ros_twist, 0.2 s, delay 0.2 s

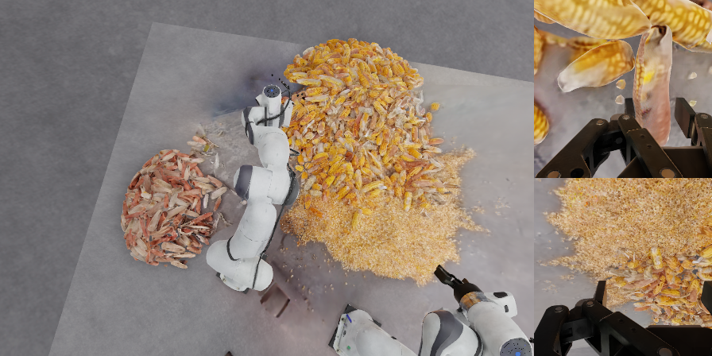R 348 -352 383, 45 0 -89, -1 100 0, 88. L 653 545 25, 0 1 -100, -95 -30 0, 43. Camera 136 268 1374, 19 11 -98, 50 -87 0

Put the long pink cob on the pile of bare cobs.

right_twist: {linear: {x: 0.000, y: 0.000, z: 0.000}, angular: {x: 0.00, y: 0.00, z: 0.00}}
right_gripper: {position: 0.088}
left_twist: {linear: {x: 0.000, y: 0.001, z: -0.004}, angular: {x: 0.00, y: 0.00, z: 0.00}}
left_gripper: {position: 0.043}
